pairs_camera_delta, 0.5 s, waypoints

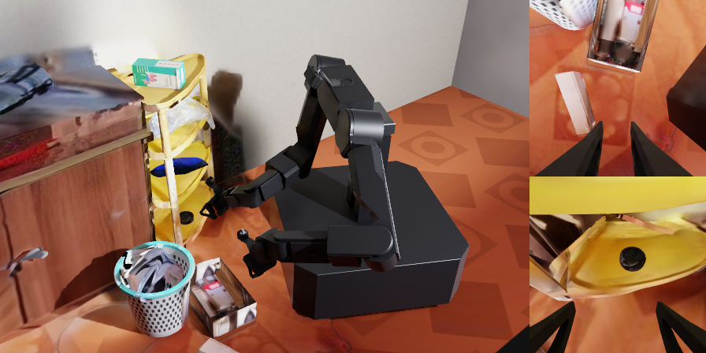R -215 116 2174, -71 27 65, 47 -51 72, 80. L -27 291 1732, -23 64 73, 72 -39 58, 27. Base. Camera 1538, 0 -83 -56

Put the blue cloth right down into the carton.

R: position x=+8 y=-105 z=-15 rotation rx=+6.9 ry=-1.2 rz=+12.8 grip=-2 | L: position x=+0 y=+0 z=+0 rotation rx=-0.1 ry=-0.1 rz=-0.1 grip=+1 | base forward=+0 left=+0 turn_left=+0.0
